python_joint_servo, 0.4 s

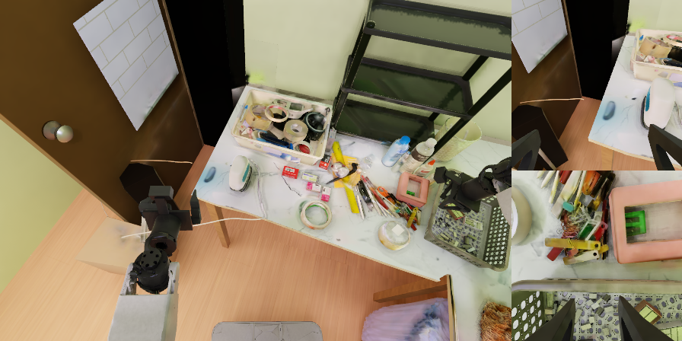R joints 0 -47 0 82 29 -24 79, 494 -535 117, 11 16 -98, 85 -52 1, 34. L joints -30 4 4 -127 3 26 0, 455 258 248, 94 2 -33, 1 -100 -3, 89. Torso joints -170. Base. Camera 162 60 835, 53 -1 -85, 0 -100 1
right.servo_j([0.004, -0.813, -0.008, 1.435, 0.502, -0.416, 1.370])
right.gripper.move(0.034)
left.servo_j([-0.521, 0.069, 0.063, -2.208, 0.055, 0.455, 0.002])
left.gripper.move(0.089)
torso.move(-0.170)
base.move(0.000, 0.000, 0.000)

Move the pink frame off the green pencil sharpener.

right.servo_j([-0.123, -0.783, 0.102, 1.336, 0.487, -0.340, 1.350])
right.gripper.move(0.035)
